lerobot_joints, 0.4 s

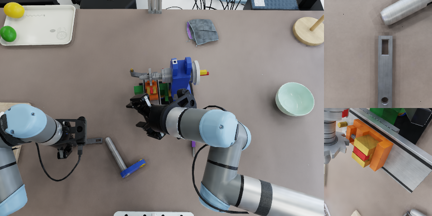R joints 22 -57 90 -35 93 134, 414 61 154, 30 66 -69, -67 -37 -65, 68. L joints -28 -103 -103 -106 -107 14, 353 300 13, 1 2 -100, -99 -10 -1, 18. Camera 211 -16 774, 34 -2 -94, 0 -100 1
{"right_j1.pos": 22.0, "right_j2.pos": -56.6, "right_j3.pos": 89.8, "right_j4.pos": -35.0, "right_j5.pos": 92.8, "right_j6.pos": 133.8, "right_grip.pos": 78, "left_j1.pos": -27.6, "left_j2.pos": -102.5, "left_j3.pos": -103.3, "left_j4.pos": -106.5, "left_j5.pos": -106.9, "left_j6.pos": 13.5, "left_grip.pos": 21}

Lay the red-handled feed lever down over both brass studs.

{"right_j1.pos": 22.0, "right_j2.pos": -56.6, "right_j3.pos": 89.8, "right_j4.pos": -35.0, "right_j5.pos": 92.8, "right_j6.pos": 133.8, "right_grip.pos": 77, "left_j1.pos": -27.4, "left_j2.pos": -102.5, "left_j3.pos": -102.6, "left_j4.pos": -107.2, "left_j5.pos": -106.7, "left_j6.pos": 13.4, "left_grip.pos": 0}
